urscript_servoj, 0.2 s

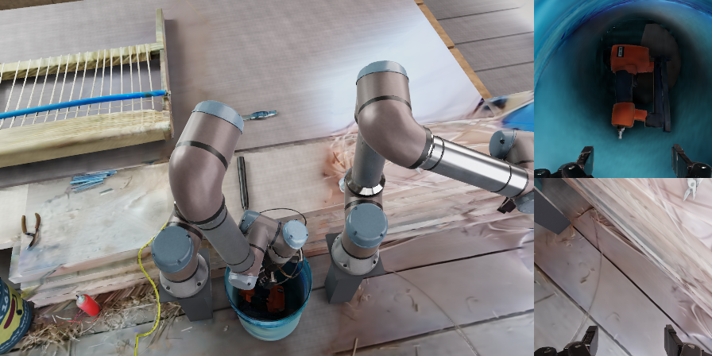R joints -13 -95 116 -110 -89 31, 31 -728 288, 0 0 -100, 73 -69 0, 68. L joints -23 -75 150 -147 -97 161, 5 34 19, 1 35 -94, -100 3 1, 79. Camera -491 78 1363, 55 -7 -83, -13 -99 0
servoj([-0.2318, -1.6588, 2.0184, -1.9266, -1.5596, 0.5340]) # right
rq_move(57) # right
servoj([-0.3965, -1.3058, 2.6118, -2.5590, -1.7017, 2.8114]) # left
rq_move(24) # left

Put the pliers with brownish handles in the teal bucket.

servoj([-0.3997, -1.4194, 2.6052, -2.4470, -1.6988, 2.8071]) # left
rq_move(1) # left
